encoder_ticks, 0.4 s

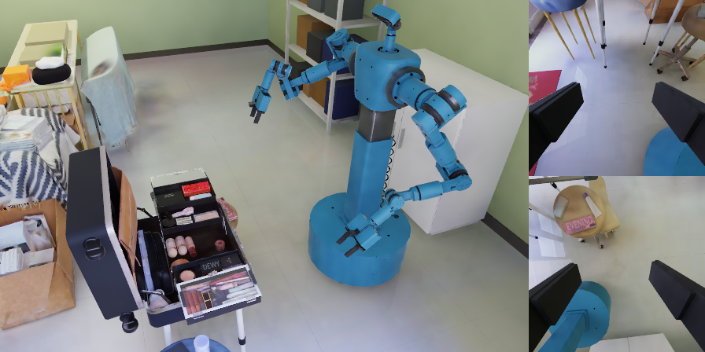R joints 147 -65 39 108 46 -110 -120, 501 -372 290, 34 -1 -94, -4 -100 -1, 72. L joints -50 -92 104 -116 26 32 -20, 331 409 14, 74 -1 -67, -2 -100 0, 72. Torso joints 144. Base. Camera 1050 1553 1284, -25 -79 -56, -95 30 0
3721,1309,2491,3274,2572,799,686,72,1477,997,3231,725,2346,2408,1818,72,144,0,0,2048

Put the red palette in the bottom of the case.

3721,1309,2490,3274,2573,800,686,72,1477,997,3231,725,2346,2408,1818,72,144,7,7,2048
